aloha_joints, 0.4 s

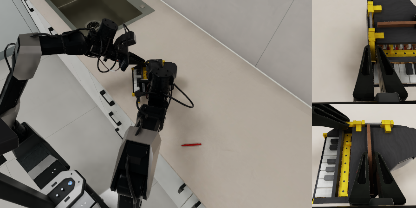R joints 26 119 -87 -8 15 -8, 483 -56 123, 67 64 -38, 69 -72 0, 5. L joints -26 130 -118 19 -15 12, 507 29 118, 59 -62 -52, -72 -69 0, 8. Camera 96 -385 750, 40 33 -85, 63 -77 -1
[-0.458, 2.267, -2.056, 0.328, -0.257, 0.207, 0.08, 0.460, 2.080, -1.515, -0.141, 0.260, -0.141, 0.05]

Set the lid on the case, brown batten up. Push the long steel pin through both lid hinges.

[-0.460, 2.267, -2.056, 0.327, -0.257, 0.207, 0.22, 0.460, 2.080, -1.515, -0.141, 0.260, -0.141, 0.00]
